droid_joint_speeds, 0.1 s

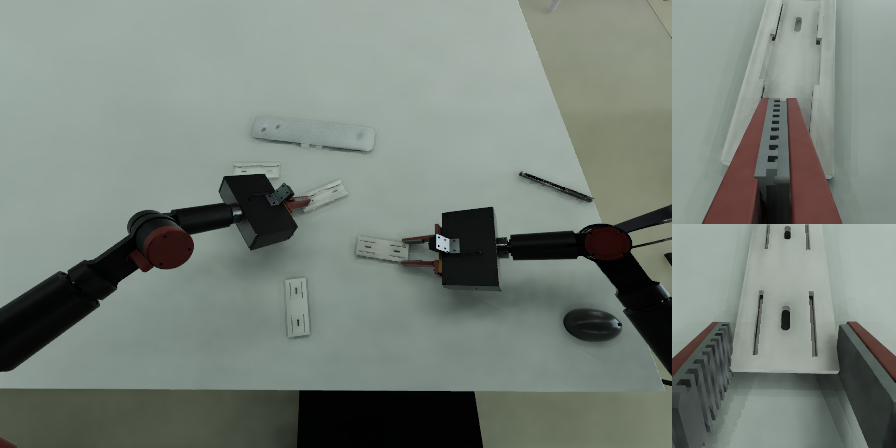R joints 129 -86 -120 -58 72 66 -70, 418 11 17, 11 82 -57, 99 -14 0, 40. L joints -113 -55 143 -89 -68 29 35, 533 233 17, 44 -67 -59, -84 -54 -1, 0. Camera 265 159 561, 37 0 -93, 0 -100 0

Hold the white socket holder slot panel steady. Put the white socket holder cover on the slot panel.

[0.24, -0.16, 0.01, 0.06, -0.17, 0.08, 0.25, 1.00, 0.00, 0.00, 0.00, 0.00, 0.00, 0.00, 0.00, 1.00]
